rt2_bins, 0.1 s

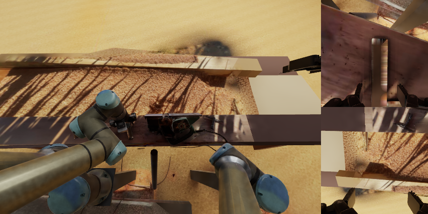R 374 -420 505, 46 -1 -89, 0 100 -1, 87. L 314 229 112, 0 0 -100, -33 95 0, 62. Camera 87 37 834, 42 -1 -91, -1 -100 1

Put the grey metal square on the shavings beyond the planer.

0 128 128 128 128 128 128 1 128 128 128 128 128 128 198
